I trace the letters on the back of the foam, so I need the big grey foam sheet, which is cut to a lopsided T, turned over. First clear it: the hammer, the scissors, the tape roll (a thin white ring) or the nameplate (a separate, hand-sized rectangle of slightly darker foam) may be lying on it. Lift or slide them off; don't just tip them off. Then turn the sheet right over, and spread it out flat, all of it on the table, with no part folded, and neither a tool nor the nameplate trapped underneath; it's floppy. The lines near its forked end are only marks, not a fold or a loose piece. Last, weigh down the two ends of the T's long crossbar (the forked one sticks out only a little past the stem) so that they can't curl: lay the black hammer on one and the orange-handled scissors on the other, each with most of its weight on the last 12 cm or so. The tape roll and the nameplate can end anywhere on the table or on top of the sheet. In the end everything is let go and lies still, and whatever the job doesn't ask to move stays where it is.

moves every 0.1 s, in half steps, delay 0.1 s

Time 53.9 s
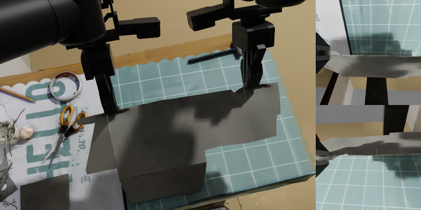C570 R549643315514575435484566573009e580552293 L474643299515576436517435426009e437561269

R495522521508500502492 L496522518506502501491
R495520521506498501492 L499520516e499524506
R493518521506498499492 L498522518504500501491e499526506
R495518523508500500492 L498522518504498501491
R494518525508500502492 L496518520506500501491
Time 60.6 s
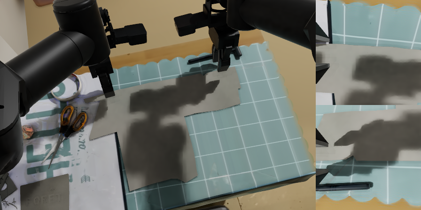C570 R542684348508594466479535591035e569591298 L465682327509594466531465412035e442596272

R506494511508498502500 L480490481505484503500
R505496507 L490492490503492503500
R507496508504500501500 L490494490503492503509e474504488
R506498510506500501500 L483496484505486503509e465508484
R506496511508500502500 L482500478505482503506
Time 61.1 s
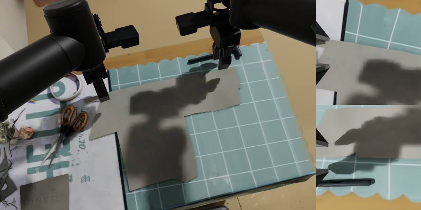C570 R543683350507595470478531593035e572590298 L460681323509595471543470415040e434594269

R505496507e518500500 L491500486504490501500
R505496507504500501500e518502500 L491500486502492500506
R501500504505500503500 L484502480503486503506
R504498509508498502500 L480502477505484505500
R505496507 L491500486503490503500
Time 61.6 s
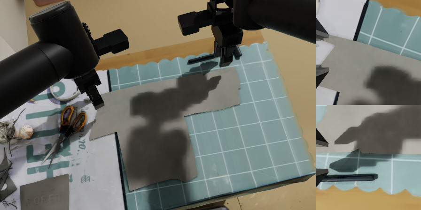C570 R544683352506597475476525594035e575589298 L456681319510597477554475420048e426595266

R505496507504500501500 L491500486504490501506
R504496509505500503500 L484500480505486503506
R506496511508500502500 L480500477505484503500
R505496507 L493500486502492500500
R503496507504500501500 L491500486502490500506
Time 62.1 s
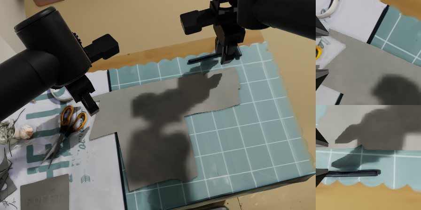C570 R544683354505598480475521595035e578588298 L452681315509598482563480425054e420598261

R506496510508500502500 L484500480505486505506
R508496512508498502500 L480502477505484505500e476508480
R505496507 L493502484502490500500e486496491
R505498507504500501500 L486498489504490501506
R506496510508500502500 L479496485505486503506
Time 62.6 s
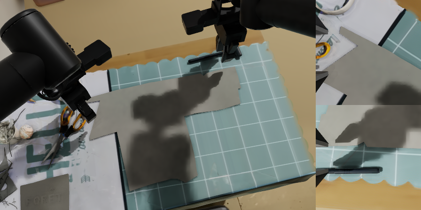C570 R545682356504599484474516595035e580586298 L449682311508599486572485432061e416600258

R508496512508500502500 L480500477505484503500
R505496507 L488500487503490503500
R503496507503500503500 L484498490503490503500
R504496509505498503500 L480498487505486505500e482490488
R506496510506498501500 L477498485503484505500
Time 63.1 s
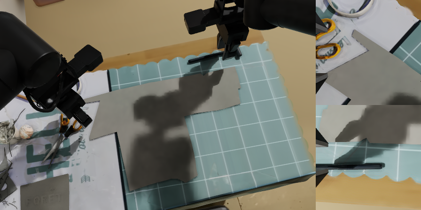C570 R546682358503599489473511596035e582585298 L446682306506599491579490440065e412600254

R503496507506500501500 L480498489503488503500
R505496507506500501500 L484500488503490503500
R505496507 L487500485503490503500
R505496507504500501500 L487500487502490502500e482484488
R505498507 L486502489502492502500e484474490
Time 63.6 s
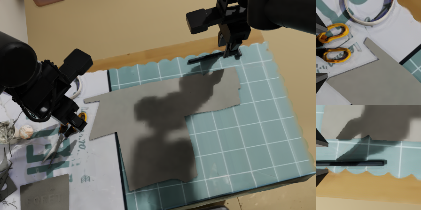C570 R546681359502600493472507596035e584585298 L442682303504600495585494448065e408601250

R505498505504500501500 L481500494503494505500
R503498505 L486500491502494502500
R503496503504500501500 L492498492502494502500
R503496505 L493500492e489476494
R505498505 L493502492502496500500e489470495
